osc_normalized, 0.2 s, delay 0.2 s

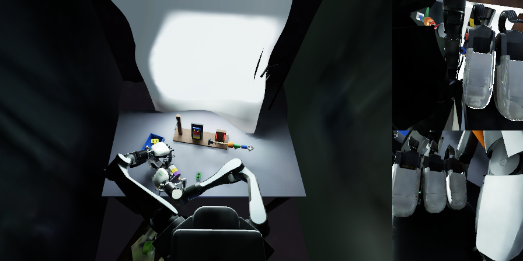R 233 224 63, -14 18 -97, -67 -74 -4, 14, tips 43 96 71, 45 55 77, 22 79 11, 36 77 -2, 48 77 -19. L 362 248 25, -40 -50 -77, 75 -66 4, 25, tips 21 -98 80, 21 -47 81, 16 -73 18, 32 -72 8, 49 -71 -4. Camera -127 50 1248, 51 3 -86, 6 -100 0

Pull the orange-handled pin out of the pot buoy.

[0.142, -0.108, 0.039, 0.019, 0.007, -0.010, 1.00, 0.000, 0.000, 0.000, 0.000, 0.000, 0.000, 0.000, 0.000, 0.000, 0.000, 0.000, 0.000, 0.000, 0.000, 0.000, 0.000, 0.000, 0.000, 0.000, 0.000, 0.000, 0.79, 0.000, 0.000, 0.000, 0.000, 0.000, 0.000, 0.000, 0.000, 0.000, 0.000, 0.000, 0.000, 0.000, 0.000, 0.000]
